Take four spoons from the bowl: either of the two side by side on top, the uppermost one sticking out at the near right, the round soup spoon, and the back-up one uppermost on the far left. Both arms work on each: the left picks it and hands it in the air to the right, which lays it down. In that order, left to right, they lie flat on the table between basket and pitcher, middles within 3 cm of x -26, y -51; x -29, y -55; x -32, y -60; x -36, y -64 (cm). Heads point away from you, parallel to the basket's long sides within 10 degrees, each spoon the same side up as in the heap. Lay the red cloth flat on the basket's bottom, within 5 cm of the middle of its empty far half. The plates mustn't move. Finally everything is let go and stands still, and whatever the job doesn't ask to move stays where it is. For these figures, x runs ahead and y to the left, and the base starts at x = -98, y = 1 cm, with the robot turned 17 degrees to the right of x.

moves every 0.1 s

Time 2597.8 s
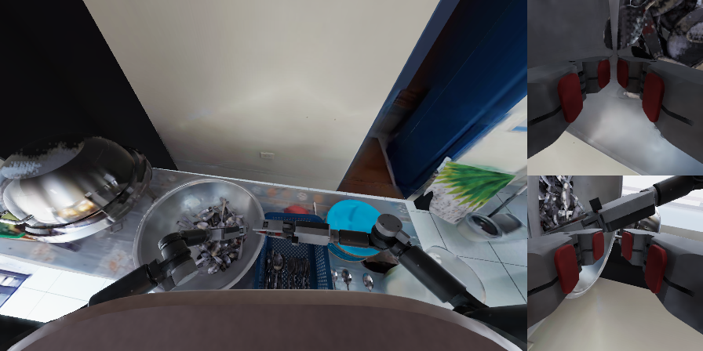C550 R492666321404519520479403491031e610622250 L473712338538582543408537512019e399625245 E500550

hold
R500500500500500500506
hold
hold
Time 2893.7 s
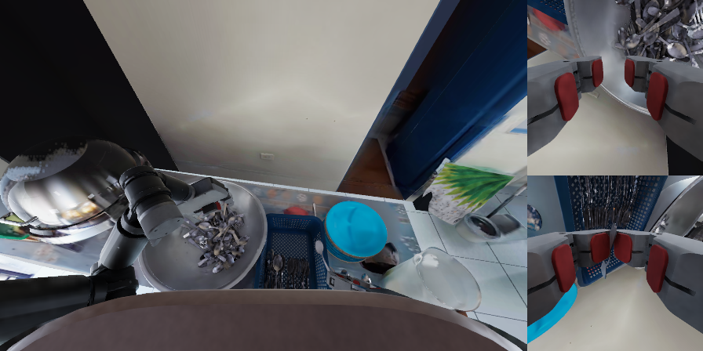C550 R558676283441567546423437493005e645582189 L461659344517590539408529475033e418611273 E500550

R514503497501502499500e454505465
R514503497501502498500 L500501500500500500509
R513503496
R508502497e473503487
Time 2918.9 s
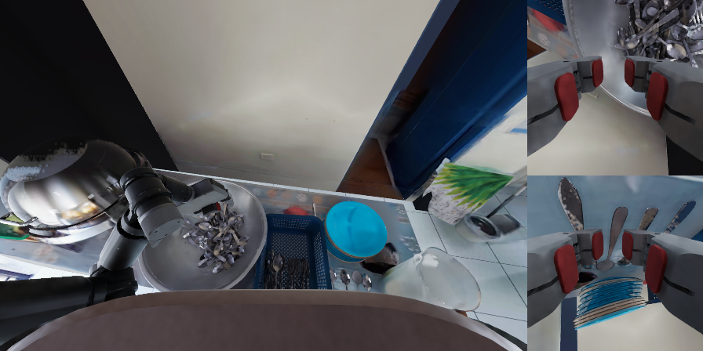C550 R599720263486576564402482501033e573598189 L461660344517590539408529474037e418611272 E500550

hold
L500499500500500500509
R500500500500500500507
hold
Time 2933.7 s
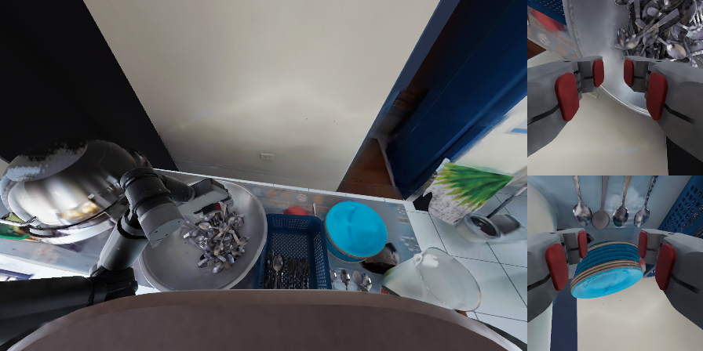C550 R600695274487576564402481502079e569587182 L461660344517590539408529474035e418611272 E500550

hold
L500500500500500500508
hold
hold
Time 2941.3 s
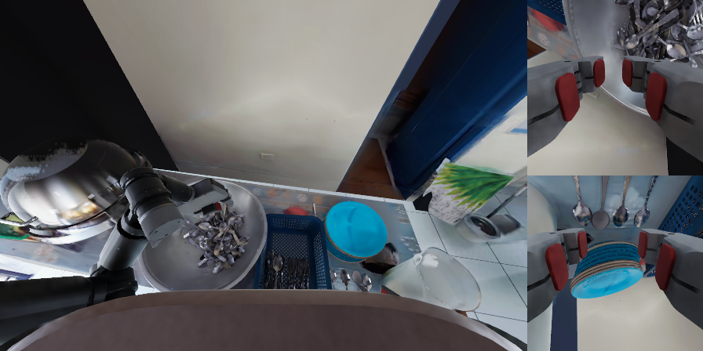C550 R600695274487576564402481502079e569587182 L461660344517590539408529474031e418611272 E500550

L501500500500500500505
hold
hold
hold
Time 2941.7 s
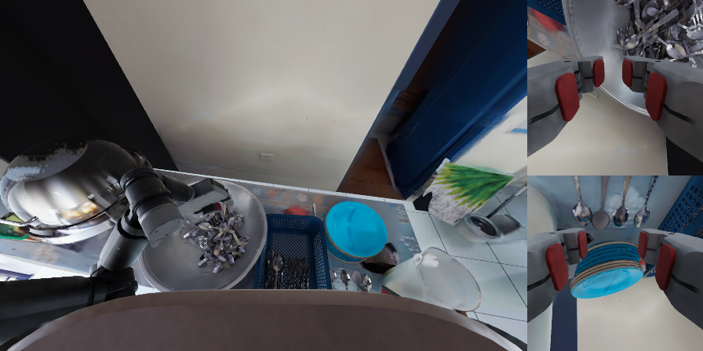C550 R600695274487576564402481502079e569587182 L461660344517590539408529474032e418611272 E500550

L500499500500500500509
hold
hold
L500500500500500500506
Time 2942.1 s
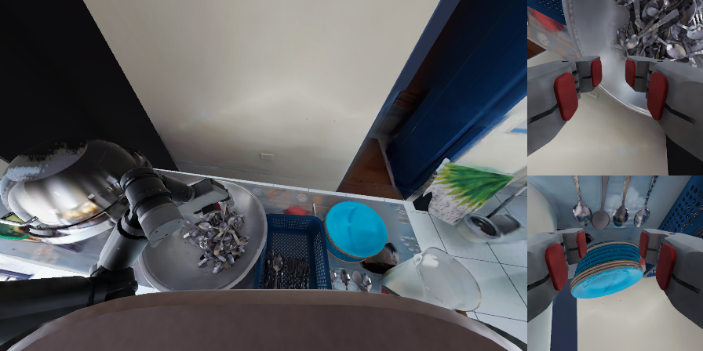C550 R600695274487576564402481502082e569587182 L461660344517590539408529474040e418611272 E500550

hold
hold
L500499500500500500508
hold
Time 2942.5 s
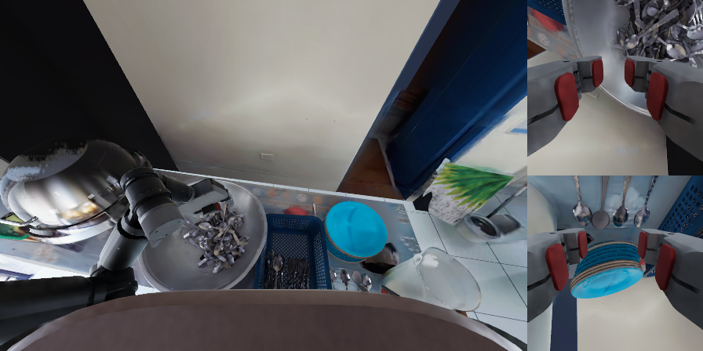C550 R600695274487576564402481502080e569587182 L461660344517590539408529474033e418611272 E500550

hold
L500500500500500500508
hold
hold
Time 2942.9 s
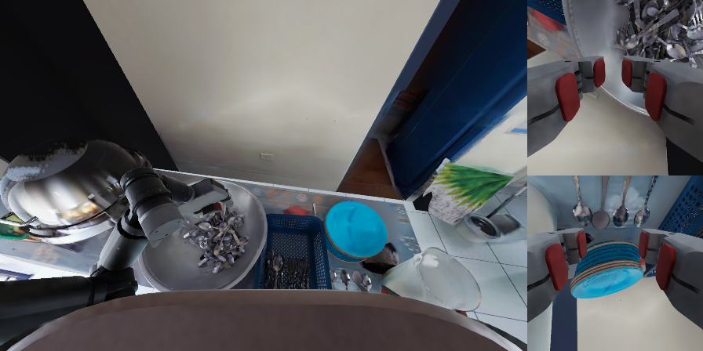C550 R600695274487576564402481502081e569587182 L461660344517590539408529474034e418611272 E500550

L500499500500500500506
hold
hold
L500500500500500500505
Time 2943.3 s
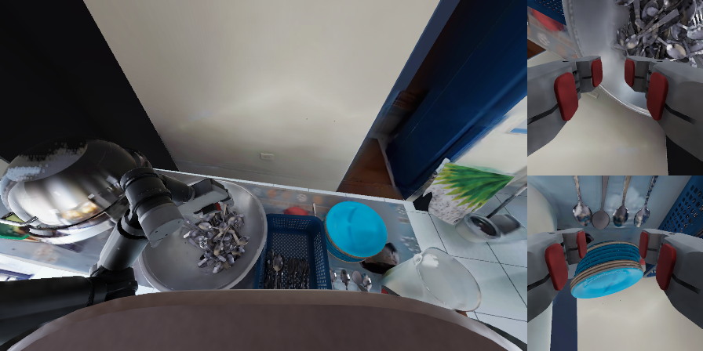C550 R600695274487576564402481502080e569587182 L461660344517590539408529474039e418611272 E500550

L500500500500500500505
hold
hold
L500499500500500500506
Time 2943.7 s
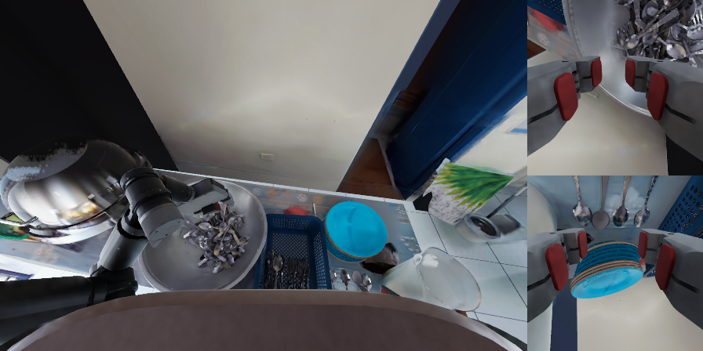C550 R600695274487576564402481502079e569587182 L461660344517590539408529474040e418611272 E500550

hold
hold
L501500500500500500507
hold
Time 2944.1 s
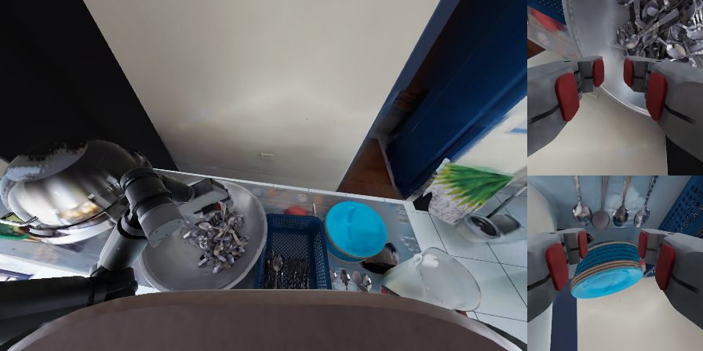C550 R600695274487576564402481502080e569587182 L461660344517590539408529474032e418611272 E500550

hold
L500499500500500500507
hold
hold
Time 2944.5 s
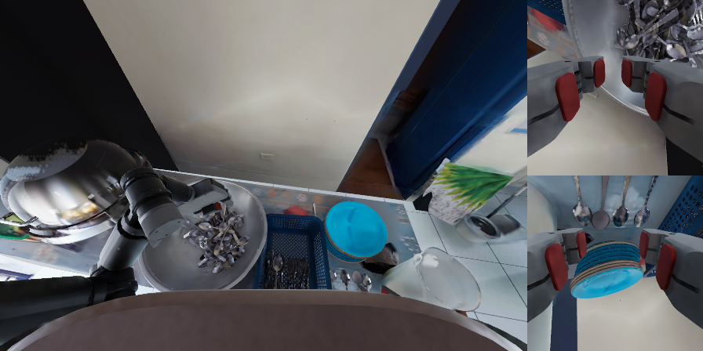C550 R600695274487576564402481502081e569587182 L461660344517590539408529474034e418611272 E500550

L500500500500500500510
hold
hold
L500499500500500500509
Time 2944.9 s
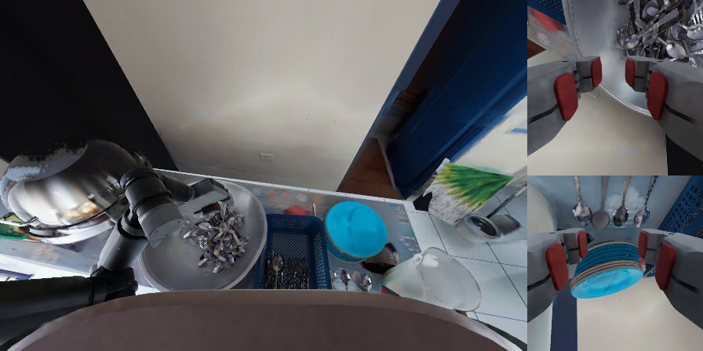C550 R600695274487576564402481502079e569587182 L461660344517590539408529474040e418611272 E500550

hold
hold
L500500500500500500507
hold
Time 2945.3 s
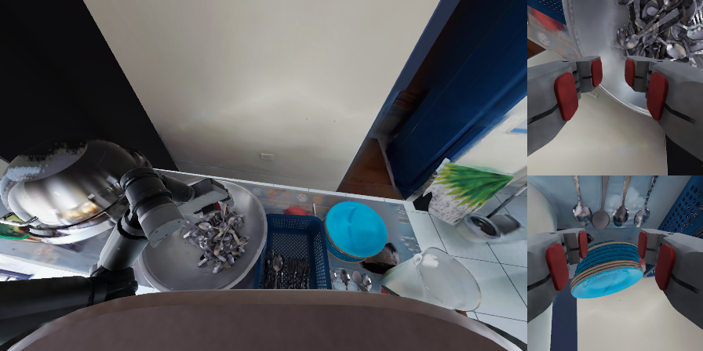C550 R600695274487576564402481502080e569587182 L461660344517590539408529474035e418611272 E500550

hold
L500499500500500500506
hold
hold
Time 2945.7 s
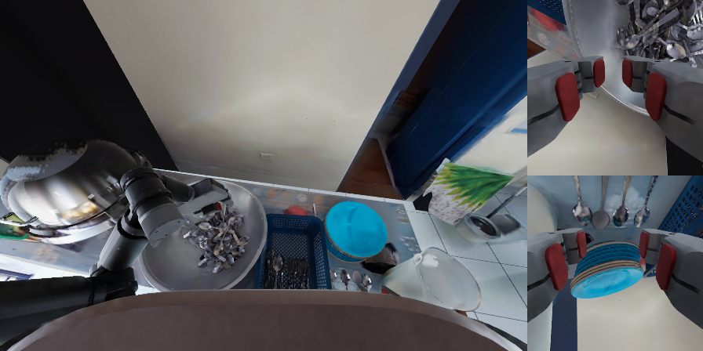C550 R600695274487576564402481502082e569587182 L461660344517590539408529474034e418611272 E500550

L500500500500500500505
hold
hold
L500499500500500500505
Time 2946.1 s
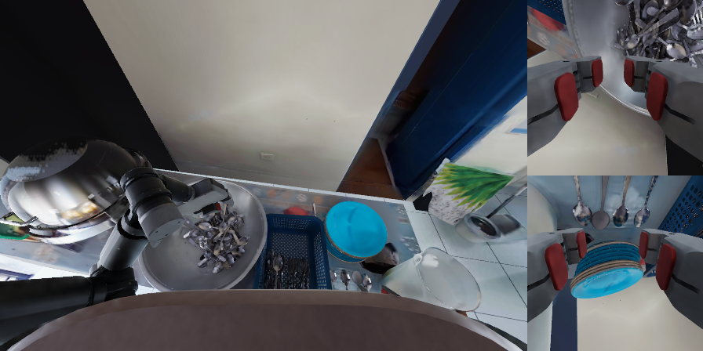C550 R600695274487576564402481502080e569587182 L461660344517590539408529474038e418611272 E500550

L495501498498500501481
L490503495497500503476
L489503495497499504500
L489503494497499504500
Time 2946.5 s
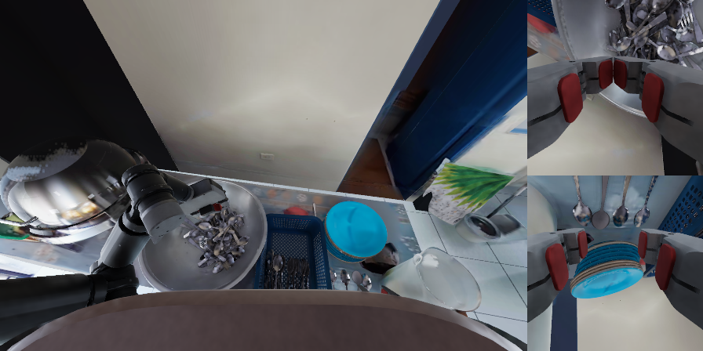C550 R600695274487576564402481502079e569587182 L457662342513592536407523472011e418610273 E500550

L488503494497499503500
L489503494496499503500
L488504494496499504500
L493501498e495497505
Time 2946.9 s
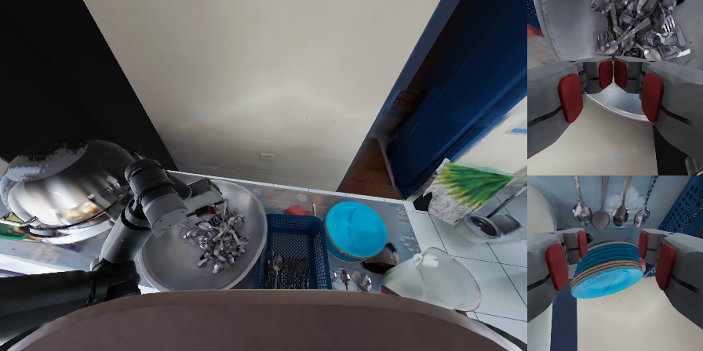C550 R600695274487576564402481502080e569587182 L452663340508595532406518470013e419609275 E500550

L493501497498500502500e494497505
L489503495498500503500
L489504494497499504500
L489504494497499504500
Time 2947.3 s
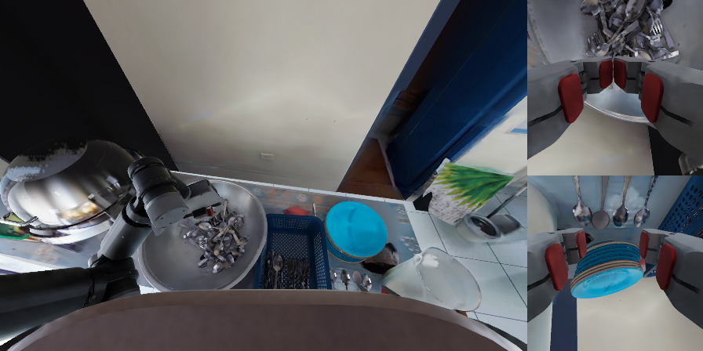C550 R600695274487576564402481502081e569587182 L448665337503596528406512468013e418608276 E500550

L489502495497499504500
L488503495496499504500
L489503495497499503500
L494501497e494498504
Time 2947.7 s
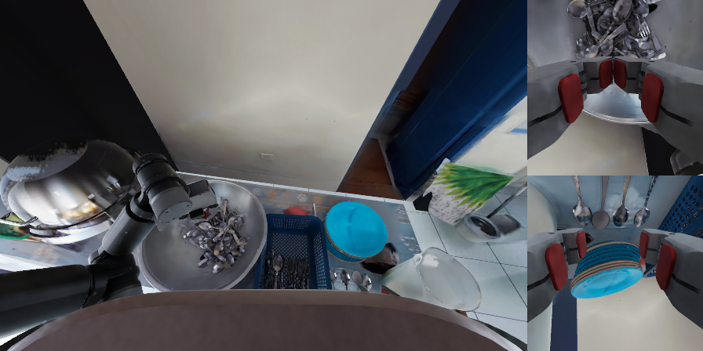C550 R600695274487576564402481502080e569587182 L443666335498597523406506466013e418606278 E500550

L493502496498500502500e494497505
L489503495497500504500
L489504495497499504500
L488504494497499503500
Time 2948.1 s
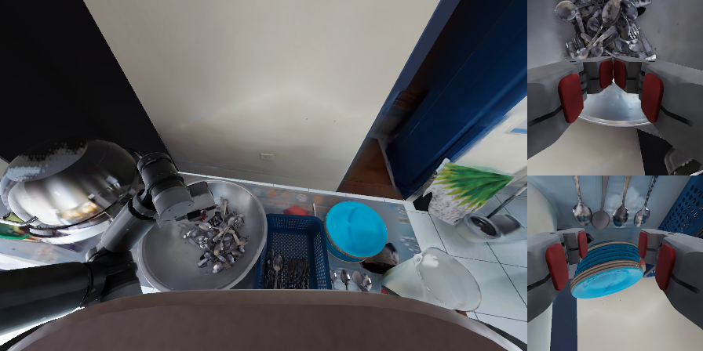C550 R600695274487576564402481502079e569587182 L439668333493598519406500465013e417606279 E500550

L488503494497499503500
L488503494496499504500
L489504495496499504500
L489504495497499503500
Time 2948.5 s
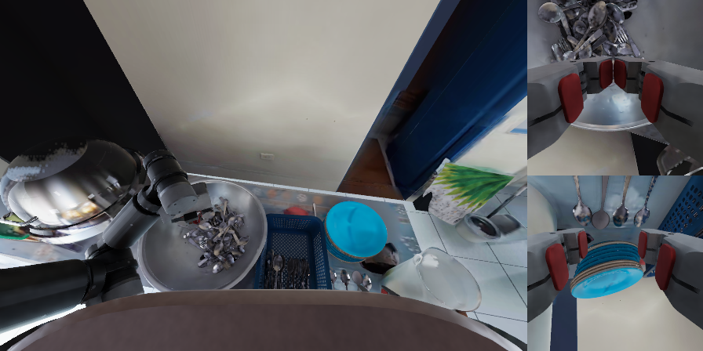C550 R600695274487576564402481502079e569587182 L434669331488598514407493464013e417605280 E500550

L489505494497499503500
L489505494497499503500
L488505494497499503500e493498503
L489506494497499503500e493498504
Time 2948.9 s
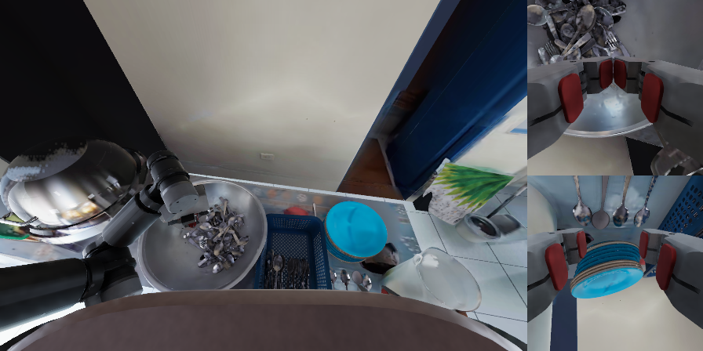C550 R600695274487576564402481502081e569587182 L429672328483598509408487463013e415604281 E500550

L488505494497499504500
L491503496498499503500
L493505496498499502500
L491507494497499502500
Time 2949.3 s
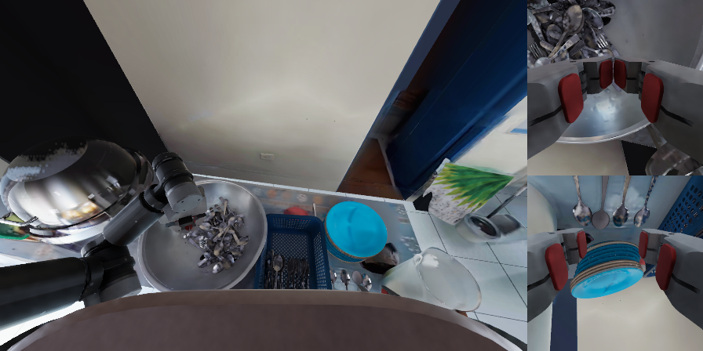C550 R600695274487576564402481502081e569587182 L426674326479598506409482462013e414604281 E500550

L490507494497499502500
L490507494497499503500
L490508494497499503500
L490508494497499502500
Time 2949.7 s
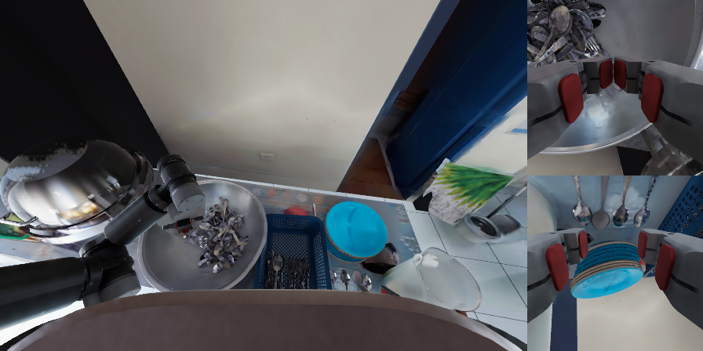C550 R600695274487576564402481502078e569587182 L422677323475597501411477461013e413604281 E500550

L490508494497498502500
L491508494497498502500
L491509494498499502500
L491509494498499502500
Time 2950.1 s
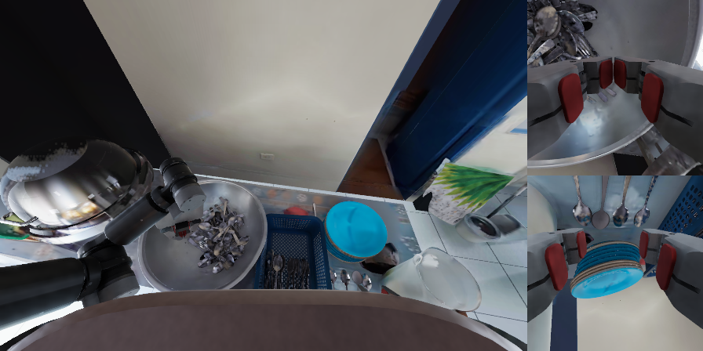C550 R600695274487576564402481502082e569587182 L417681321472596496412473460013e412605281 E500550

L491509494497498502500
L492507495497498502500
L492508494498499502500
L492509494498499502500
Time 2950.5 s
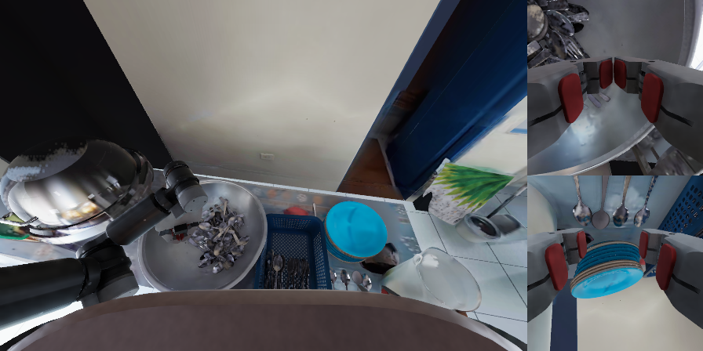C550 R600695274487576564402481502080e569587182 L414685318469595492414469460013e411605281 E500550

L491509494497498502500
L491508494497498502500
L491509494498499502500
L492508495498499502500
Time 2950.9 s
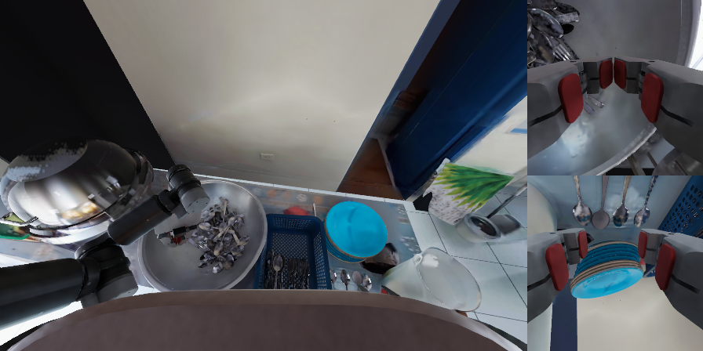C550 R600695274487576564402481502079e569587182 L411689316467594489416466459013e411605281 E500550

L492508495498499502500
L492509495498499502500
L491509494498498502500
L491509494498498501500
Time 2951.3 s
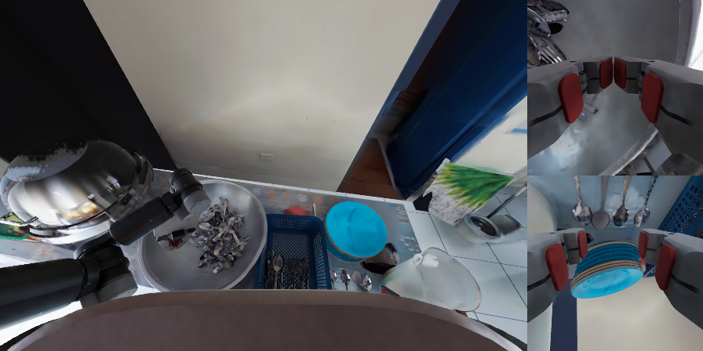C550 R600695274487576564402481502081e569587182 L407693314465592485418462458013e410606280 E500550

L492509494498499501500
L495505497
L495506497499499501500
L493509495498499501500
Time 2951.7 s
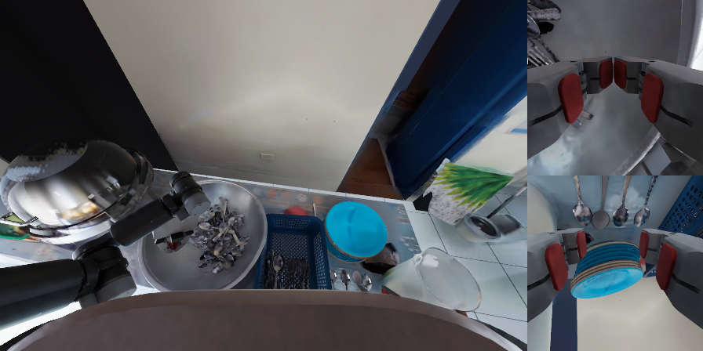C550 R600695274487576564402481502081e569587182 L404696312464591482419460458013e409606280 E500550

L492510494
L493509495499499501500
L494507496
L495507497
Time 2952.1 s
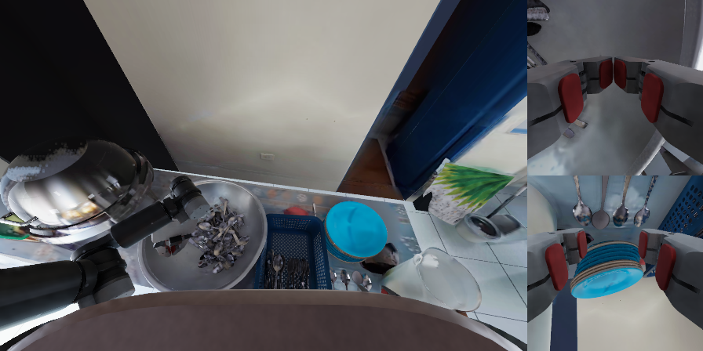C550 R600695274487576564402481502079e569587182 L401700310463591480420458458013e408607279 E500550

L496507497
L496507497
L496506497
L496505497
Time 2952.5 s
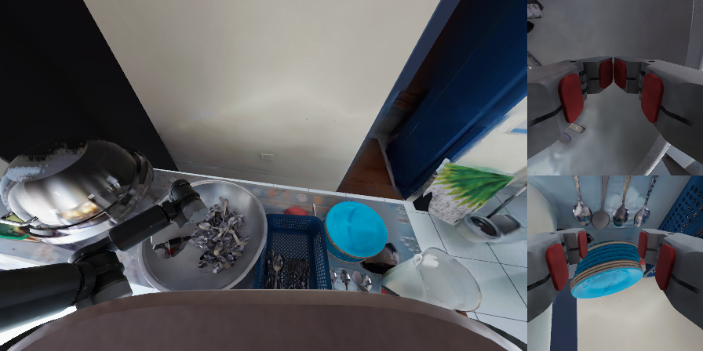C550 R600695274487576564402481502079e569587182 L400703309463591480420458457013e407608278 E500550

L496505497499500501500
L497504498
L498503499
L498503499
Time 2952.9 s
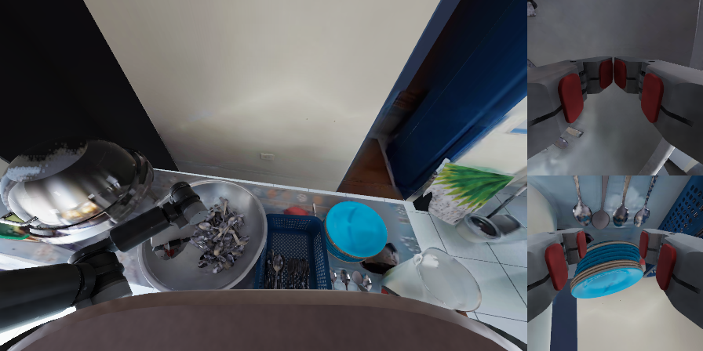C550 R600695274487576564402481502081e569587182 L399705308462590480420457457013e406608278 E500550

L498503498
L498503498
L498502499
L498502499
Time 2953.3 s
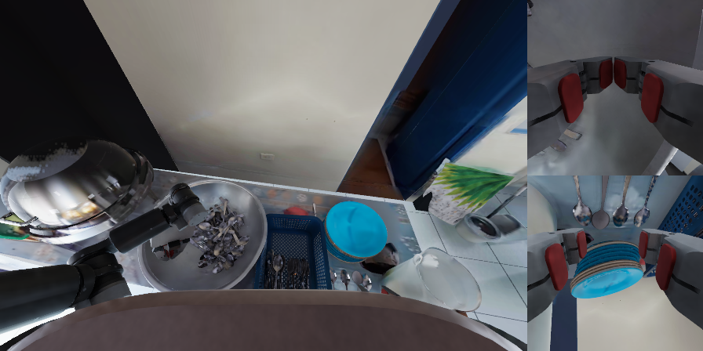C550 R600695274487576564402481502080e569587182 L398706308462590480420457457013e406609277 E500550

L499502499
L499501499
L499501499
L498502499
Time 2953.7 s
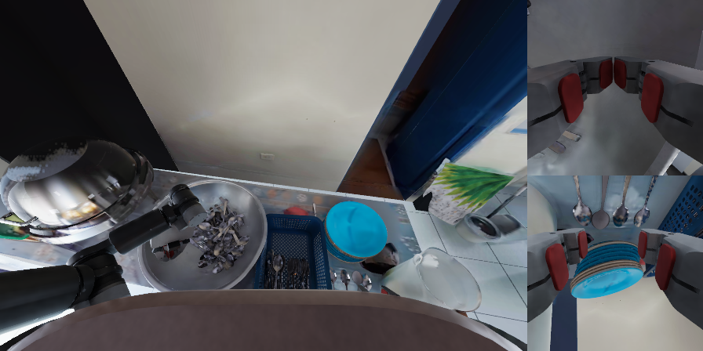C550 R600695274487576564402481502080e569587182 L397707307462590480420457457013e406609277 E500550

L498502499
L499501499
L499501499
L499502499
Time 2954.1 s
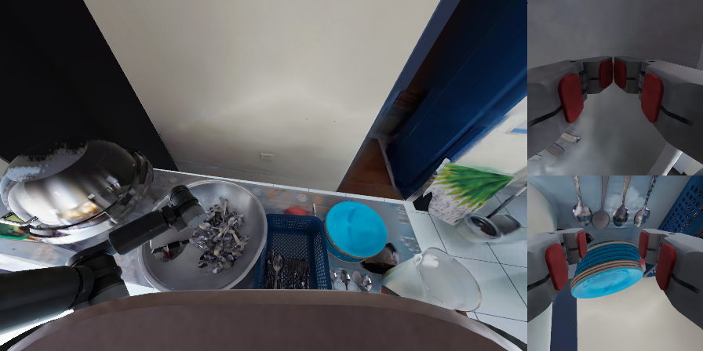C550 R600695274487576564402481502080e569587182 L397708307462590480420457457013e405609277 E500550

L499502499
L499501499
L498501499
hold
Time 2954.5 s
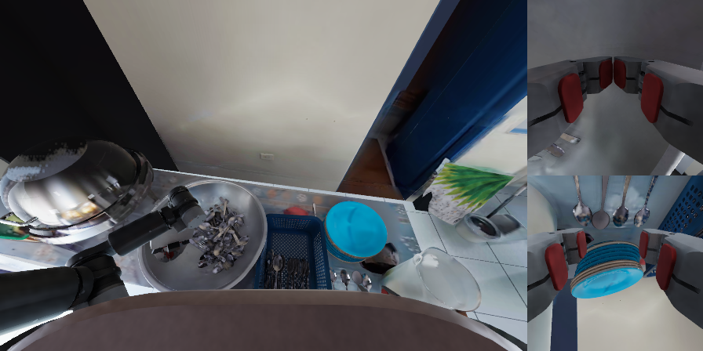C550 R600695274487576564402481502081e569587182 L397709307463591480420458457013e405610276 E500550

hold
hold
hold
hold
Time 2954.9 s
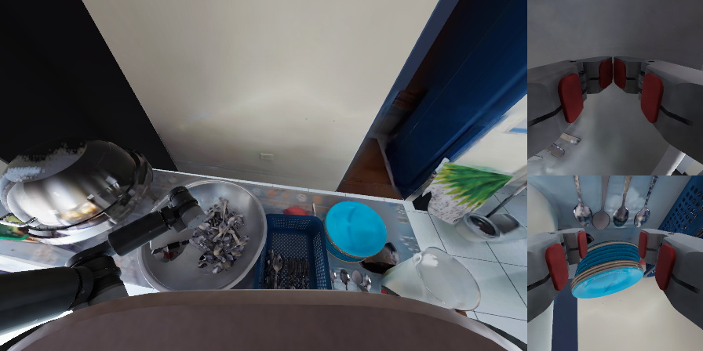C550 R600695274487576564402481502079e569587182 L397709307463591480420458457013e405610276 E500550

hold
hold
hold
hold
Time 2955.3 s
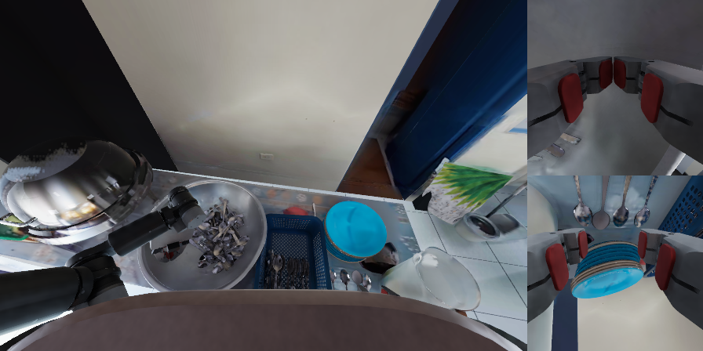C550 R600695274487576564402481502080e569587182 L397709307463591480420458457013e405610276 E500550

hold
hold
hold
hold
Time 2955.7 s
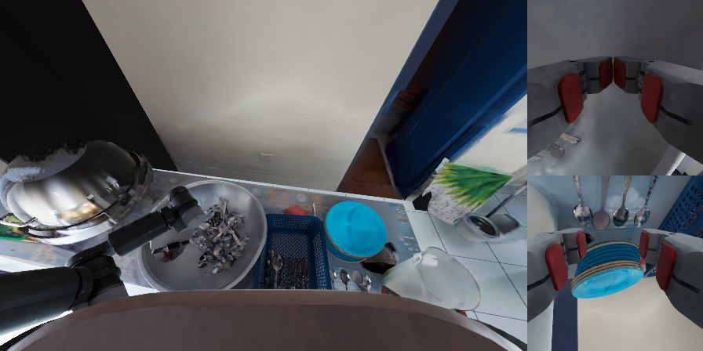C550 R600695274487576564402481502081e569587182 L397709307463591480420458457013e405610276 E500550

hold
hold
hold
hold
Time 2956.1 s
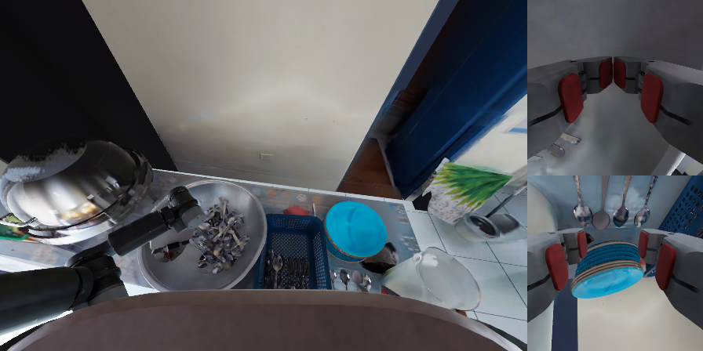C550 R600695274487576564402481502079e569587182 L397709307463591480420458457013e405610276 E500550

hold
hold
hold
hold
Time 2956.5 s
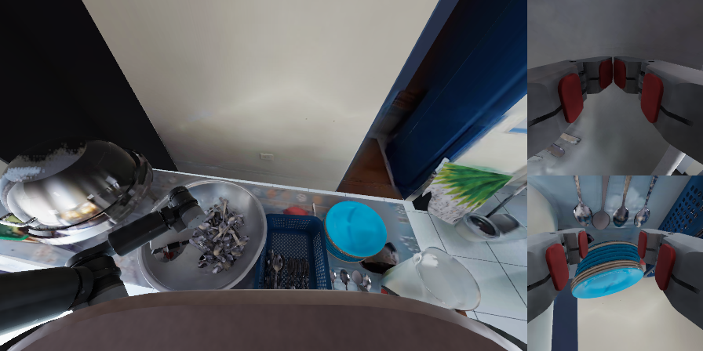C550 R600695274487576564402481502080e569587182 L397709307463591480420458457013e405610276 E500550

hold
hold
hold
hold
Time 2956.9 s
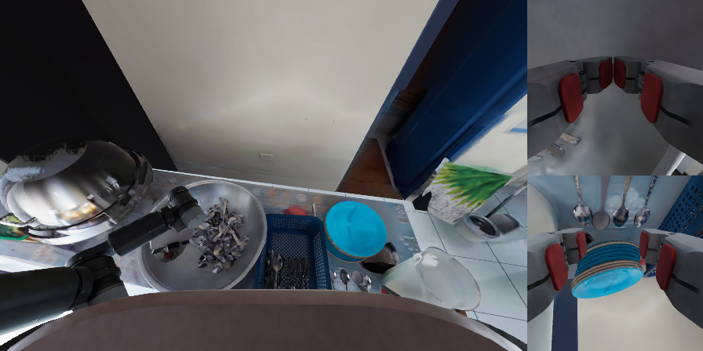C550 R600695274487576564402481502082e569587182 L397709307463591480420458457013e405610276 E500550

hold
hold
L499500500
L498500499
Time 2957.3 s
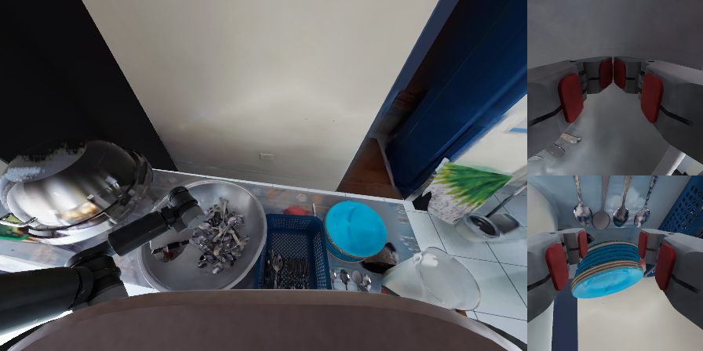C550 R600695274487576564402481502080e569587182 L397709307463591480420458457013e405610276 E500550

L498500499
L498500499
L500500500
L500500500
